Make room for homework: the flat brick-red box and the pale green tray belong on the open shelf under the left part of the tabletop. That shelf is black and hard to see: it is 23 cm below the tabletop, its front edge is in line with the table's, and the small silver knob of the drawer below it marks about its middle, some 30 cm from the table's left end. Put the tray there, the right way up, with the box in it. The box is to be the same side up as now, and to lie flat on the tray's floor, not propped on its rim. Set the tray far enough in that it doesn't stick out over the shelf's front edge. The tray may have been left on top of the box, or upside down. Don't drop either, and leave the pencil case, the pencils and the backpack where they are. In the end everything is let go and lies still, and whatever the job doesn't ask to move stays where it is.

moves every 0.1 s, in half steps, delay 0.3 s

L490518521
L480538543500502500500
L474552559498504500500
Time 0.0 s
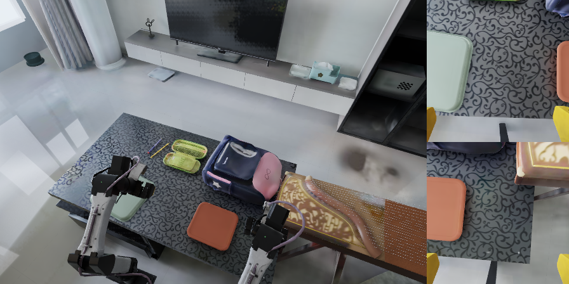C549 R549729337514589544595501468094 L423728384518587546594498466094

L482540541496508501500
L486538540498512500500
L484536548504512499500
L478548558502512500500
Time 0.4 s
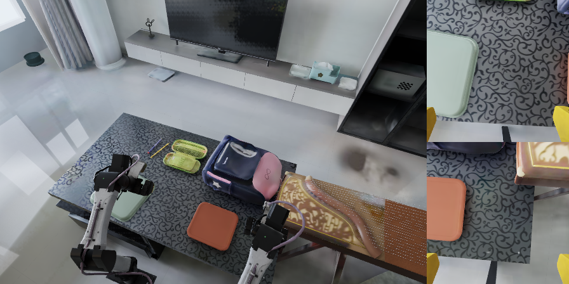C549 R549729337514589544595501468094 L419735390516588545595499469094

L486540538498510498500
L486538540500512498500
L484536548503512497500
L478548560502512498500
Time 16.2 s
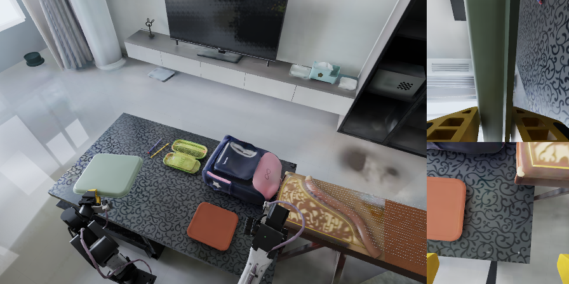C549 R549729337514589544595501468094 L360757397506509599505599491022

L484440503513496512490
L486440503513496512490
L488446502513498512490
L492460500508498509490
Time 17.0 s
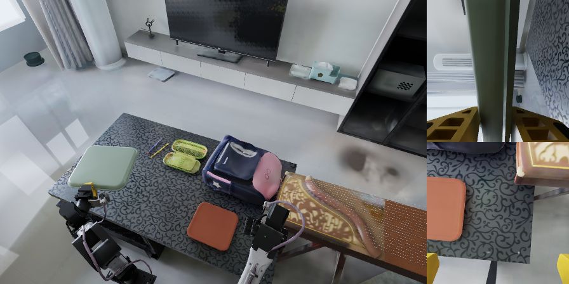C549 R549729337514589544595501468094 L358748400502503600502600497022

hold
hold
hold
hold
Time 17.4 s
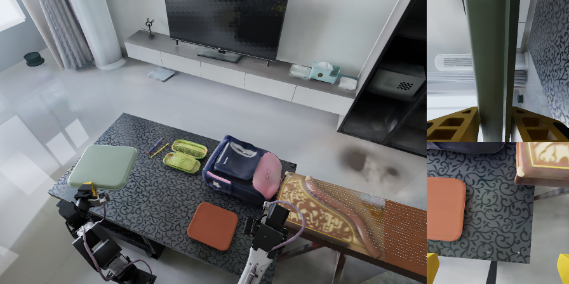C549 R549729337514589544595501468094 L358748400502503600502600497022

L500500500500500473490
L500500500499500449490
L500502500499498408490
L500500500497498380490
L500502500496498356490
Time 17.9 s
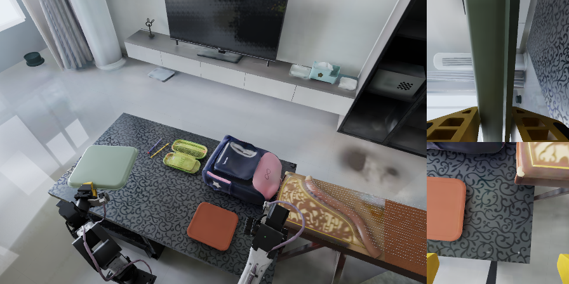C549 R549729337514589544595501468094 L358748400502503600507600497022

L500500500497498343490
L500500500496498337490
L500500500497498333490
L500500500497498333490
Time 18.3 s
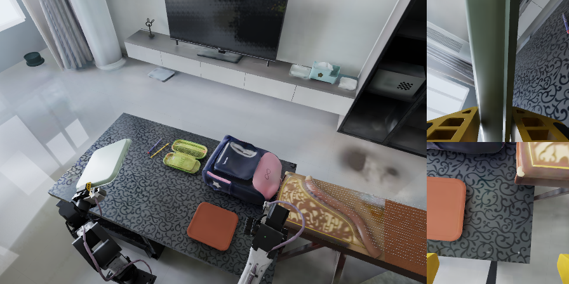C549 R549729337514589544595501468094 L358748400502503600559581496022

L500500500497498331490
L500500500497498343490
L500500500498498353490
L503502495487500388490
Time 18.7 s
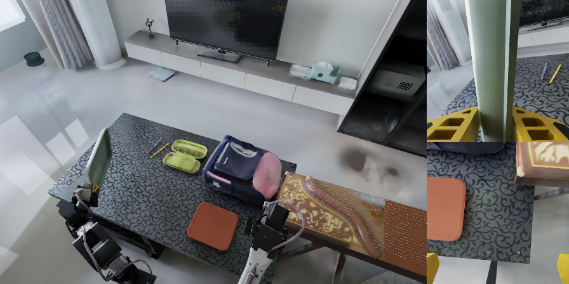C549 R549729337514589544595501468094 L358748400502503600599513498022

L508504490478504417490
L517500486476510446490
L525488482481514467490
L533490481481518476490
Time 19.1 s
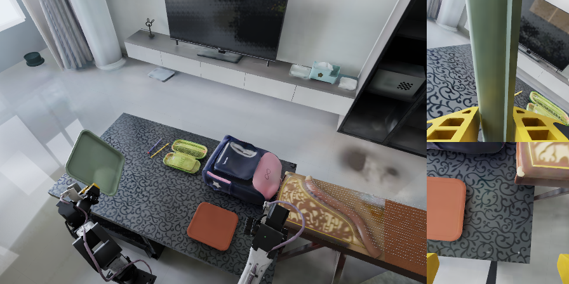C549 R549729337514589544595501468094 L359751399502509600583444503022

L541496479481522477490
L544498478484524481490
L548498477486526484490
R480522502499490488494 L553500481489530486490
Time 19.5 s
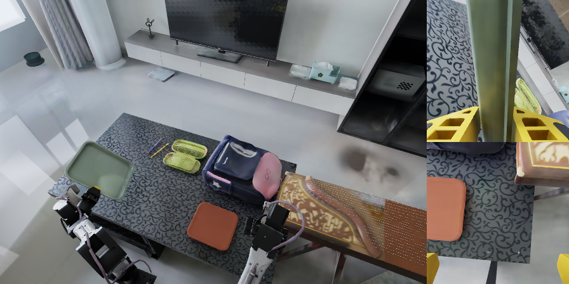C549 R549729337514589544595501468094 L363754396510527596562423515022

R460544504501480477494 L557504482492534490490
R461540498499480478500 L545498490501532496490
R460538492499480474493 L548506496503536493490
R458544497501478467493 L556516496499538488490
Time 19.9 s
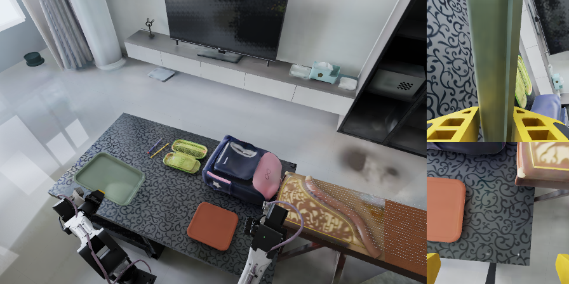C549 R547732338515588545596499471090 L370758392523540589549417525022

R464540495498480472500 L551516497501534487490
R468542493498480470494 L557514498503538487490
R465544499501478465494 L563512497505542485490
R471540496498482470500 L556508503509538486490
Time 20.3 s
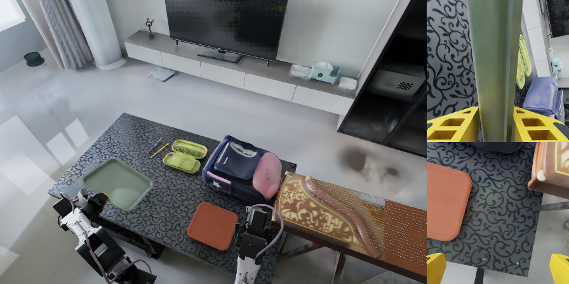C549 R538740339518586548598488484082 L376761388535546581546416528022

R471540496499482467493 L556508503511538485490
R467544501502480463493 L557504500510540479490
R472538496500482469500 L550500504512534481490
R474540495499484467493 L544508505513534483490
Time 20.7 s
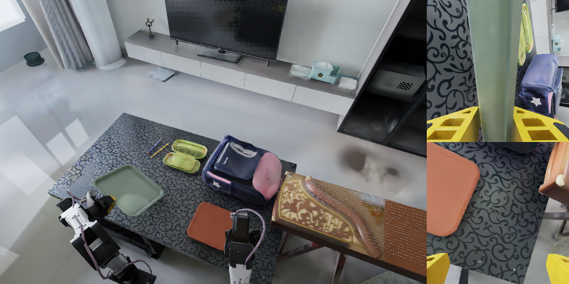C549 R531748339524583551597474497075 L384765386550550571543415529022

R468542503503480465493 L543510501506534480490
R473536500502484469500 L536508505508528482490
R475538497501484467494 L529524502505528487490
R468540503505480464494 L526534497499530488490
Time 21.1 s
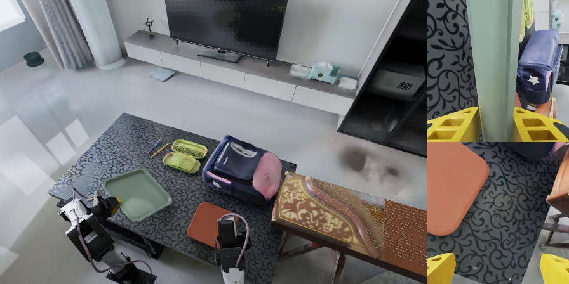C549 R523756340528579555591460510066 L391768384565549558541413528022

R474534501504484469500 L522534497498526488490
R476538501503482467493 L511546496499518494490
R468544505504480462493 L499552494500512498490
R473540500501482467500 L499544496501506496490
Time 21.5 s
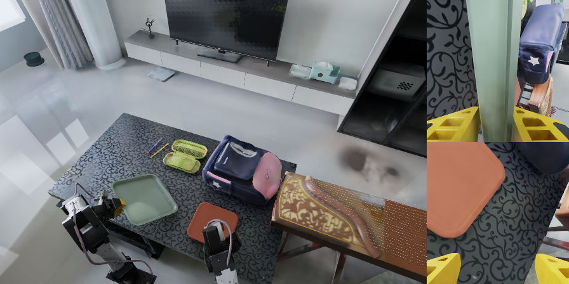C549 R516764340532574559582448522059 L394772382576548544540412527022

R473544500499482465494 L492552493497504503490
R466542505505480464494 L485566485490504512490
R472538502501482467500 L488566480488504511490
R473542500500482463500 L489578470478502513490
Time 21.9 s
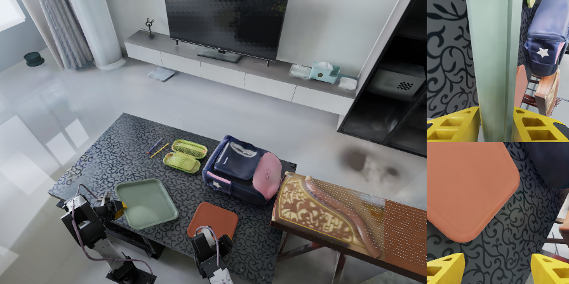C549 R509772340534569564571437531051 L394777382577550539543413526022

R464542506504478462500 L488590464473500516490
R472536502503482467500 L494578462473500510489
R473542498500480463500 L502574463473498506492
R468538503505478466500 L506572468477496505493
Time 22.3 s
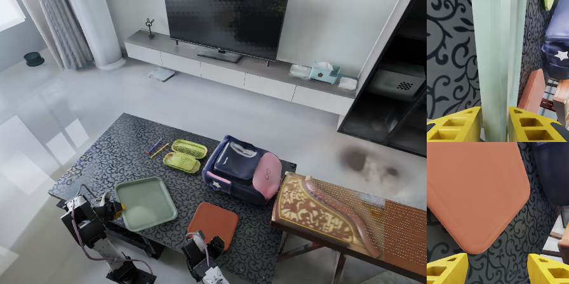C549 R502779341535564569557427538047 L390784383571560537555420526018

R472536502503480467500 L507570466477498505493
R481534498501482467500 L511562467478500501494
R482526500502484471500 L514554468481500498490
R482524500502486473500 L517550472483500497490
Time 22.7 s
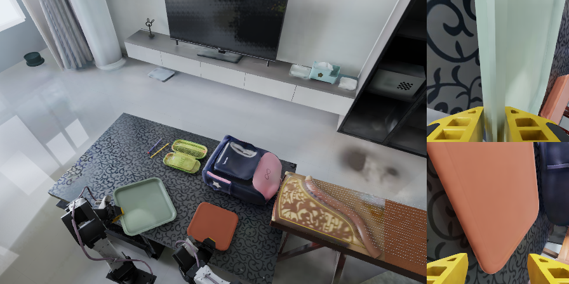C549 R494788342535558574542420543047 L386792381562571534563429532014

R485520499501488475500 L520546471485500495504
R489514498502490479500 L523540473486500493500
R492510500502492481500 L528536476488502490500
R496506499503494485500 L528532478489502488500
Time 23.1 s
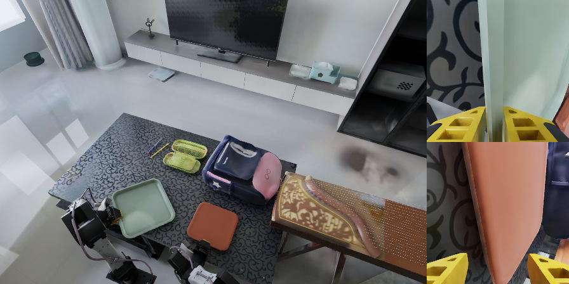C549 R490793342534554577528416547047 L383797379556577530568436537011

R500502498504496489500 L528534478491502488500
R502498500505498493500 L528538478491502488500
R503498497503500493500 L528540476490502490500
R503498497503500493500 L528540476490502490500
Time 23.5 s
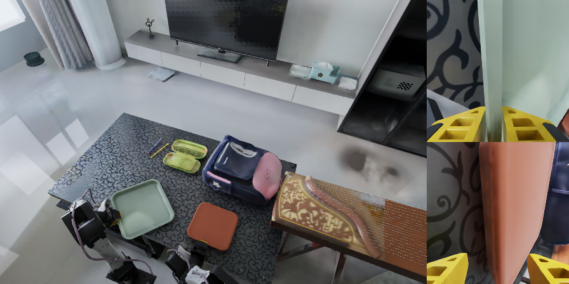C549 R488795342534553578522415548047 L382799378553580528569439539011

R503498497503500493500 L530536475489502488514
R503498497503500493500 L532530477491502486509
R504500499 L532528477491502486500
L532528479491502486500
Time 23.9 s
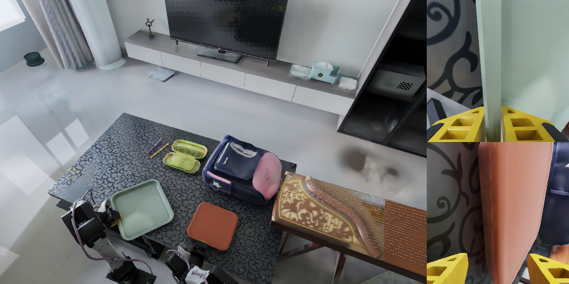C549 R488795342534552579521414547047 L381801378551581528571442539012

L532528479491502486500
L500500500500500500500
L500500500500500500500
L497496503
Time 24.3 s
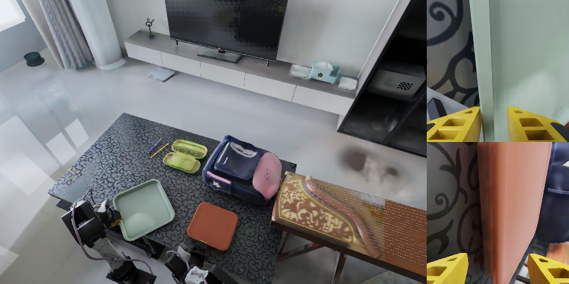C549 R488795342536550579518413547047 L381801378551581527571442540019

L497496505
R507508521 L496498511504498499506
R515514542 L494500518504498499506
R525520550 L493506524505496497500
R530524545489498494500 L494512528507496494500
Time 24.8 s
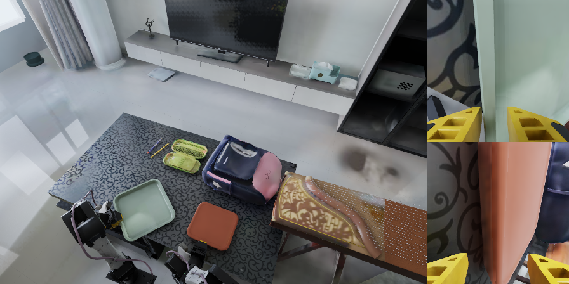C549 R488795343535549580519413546047 L382802377552581526570442541020

R523524542489494494500 L497510523505498495500
R519522543489494496500 L499504516503498495500
R512518526491494496500 L499498515
R505512513491494498500 L497498513
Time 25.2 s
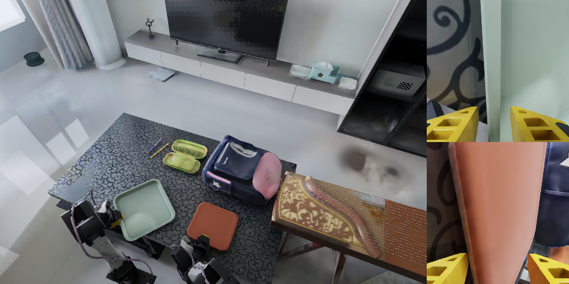C549 R491796351536548580521412543047 L381804379552581528570441541024

R496504509496494501460 L499498513503500497475
R497502507497498503460 L499498513503500497475
R499500506498500502473 L498498509504500499491
R501500506499500504473 L498500502500500500491
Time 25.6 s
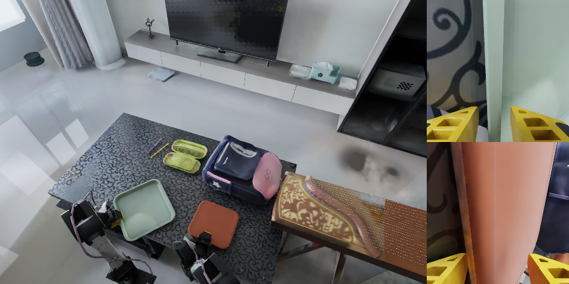C549 R493799354536549579518413546037 L381804380553580529569440541017

R501500506498500502473 L498500500500500500491
R499500504
R495500503
R495500503
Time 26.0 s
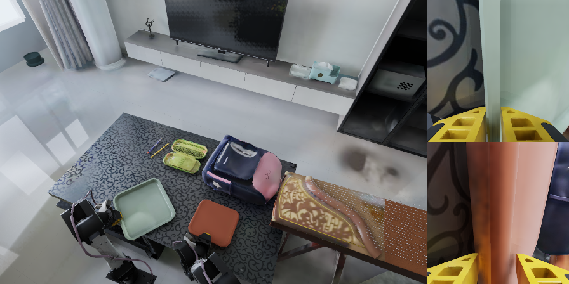C549 R494799354536550579518413546028 L381804381553579530568439540009

R495498503
R489488486
R481476469
R477476450
R469480441507500505490
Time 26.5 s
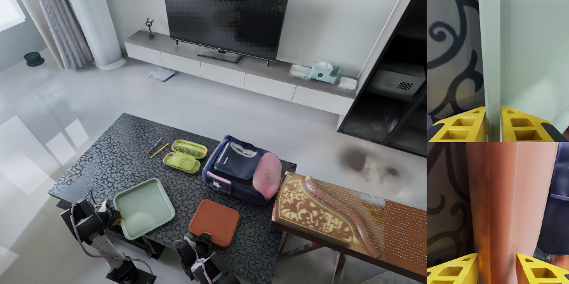C549 R494799355536550579518414547028 L381804381554579530568439540009

R470486437509502506490
R474486436512504508490
R473484438512506510490
R471484439515506511490
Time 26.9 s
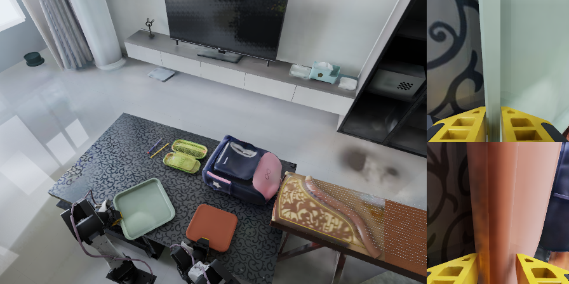C549 R491798347535553577515416552027 L381804381554579530568439540009

R467484442515506515490
R467484442518508517490
R466486446518508517490
R467488452520508518490
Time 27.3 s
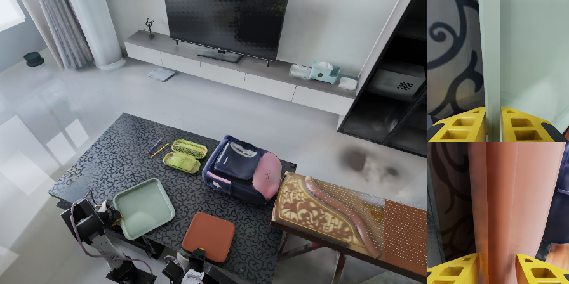C549 R487798335536554576512416554027 L381804381553579530568439540009

R471488467520508518490
R479492486520506518490
R484494501519504514490
R489494506516502509538
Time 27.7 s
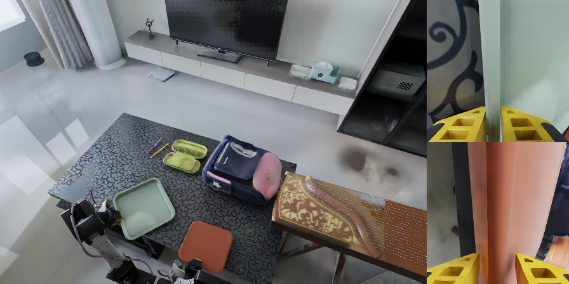C549 R484798324537554575512417554027 L381804381553579530568439540009

R489494506515498505538
R489500504524496499529
R489504504532496495500
R490506502536496494500
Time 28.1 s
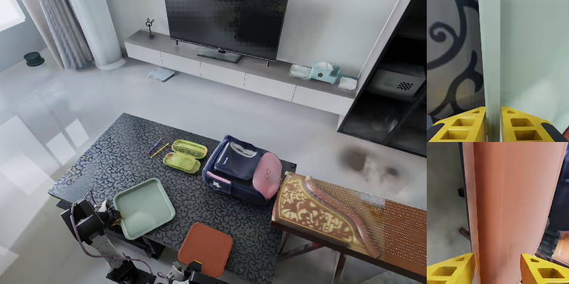C549 R483799322537554575519416552048 L381804381553579530568439540009

R485494507531498502500
R485490507531496504500
R485492505533496501500
R486498503534494497500
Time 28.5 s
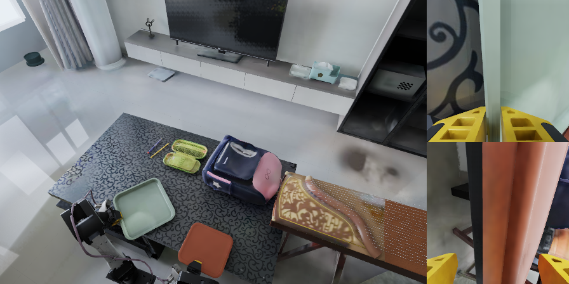C549 R483802322540547579514412546064 L381804381553579530568439540009

R486500503535494499500
R485492505528492506500
R483488506522492510500
R483484506518492508500
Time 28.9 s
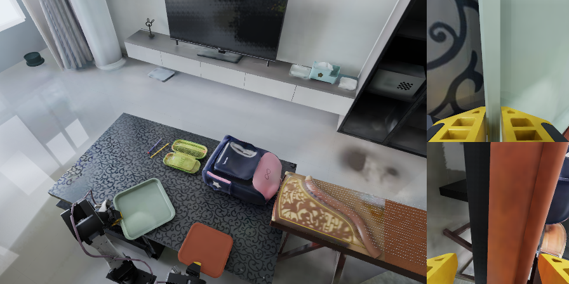C549 R483804322543537582509408537064 L381804381553579530568439540009

R485486505515492505500
R486488503513490503500
R488490502511490502500
R493492504508492500500
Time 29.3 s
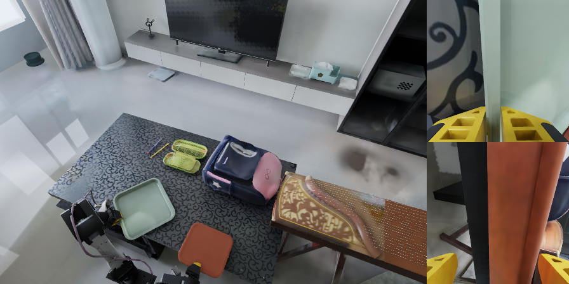C549 R483804322543533584511406532064 L381804381553579530568439540009

R498496502506496501500
hold
hold
R504500499
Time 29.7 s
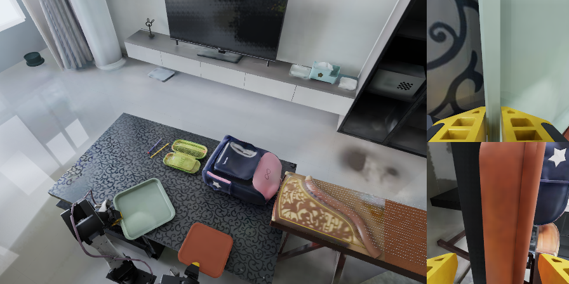C549 R481803322540530587512405528064 L381804381553579530568439540009

hold
hold
hold
R513502514
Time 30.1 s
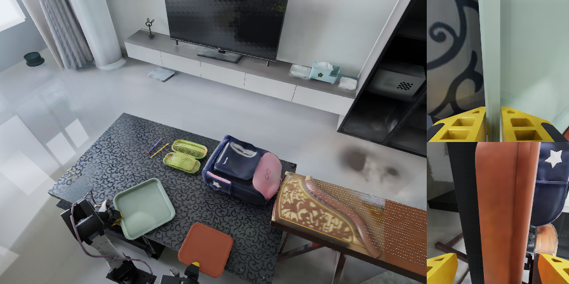C549 R481803322539529587511404527064 L381804381553579530568439540009

R526502527
R531494538498502492500
R528482545498500488500
R515482534497498486500
R510482518494496481500
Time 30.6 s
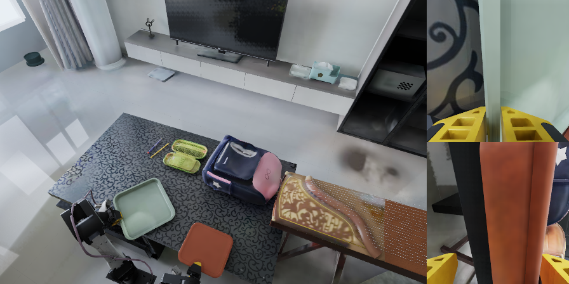C549 R483805324538530587516405526064 L381804381553579530568439540009

R504488507494496483460
R501488506496498493460
R499496504496502499460
R500502502492502500460
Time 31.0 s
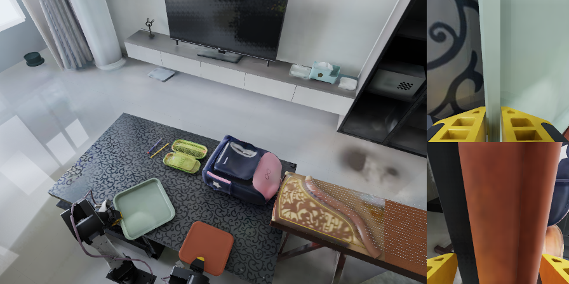C549 R486803329539528588512404525054 L381804381553579530568439540009

R500504502492502502460
R500504500492502502460
R502506498494502499490
R502506498
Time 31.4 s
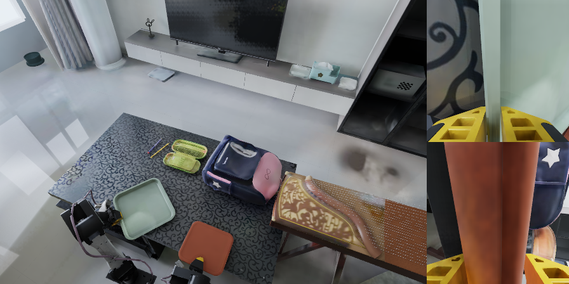C549 R486802329538527588510404524041 L381804381553579530568439540009

R500464498
R500420498
R491392504501500506490
R475376518513496512490
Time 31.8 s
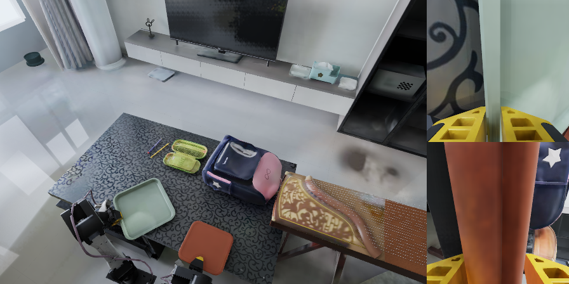C549 R486801329539528588510404526041 L381804381553579530568439540009

R448402542519484510490
R432432557521476504490
R442454555517474484490
R465468548511474463490
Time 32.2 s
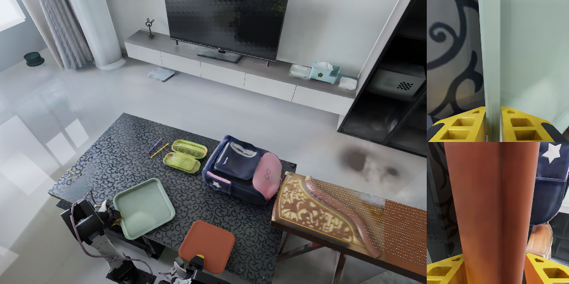C549 R485790329539537584514407535041 L381804381553579530568439540009

R466476550509474463490
R462476551509476465490
R461486549506478462490
R459502548505478464490
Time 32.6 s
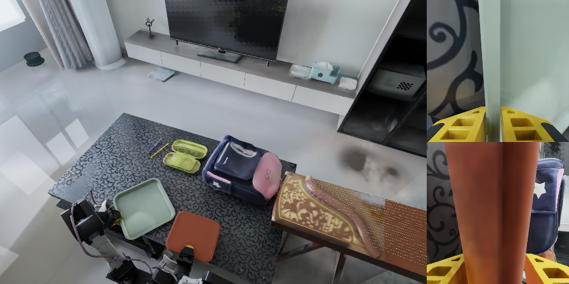C549 R471785338521536591521407532041 L381804381553579530568439540009

R457504548504478471490
R450500552503478477490
R440494556503478483490
R433488559504480491490
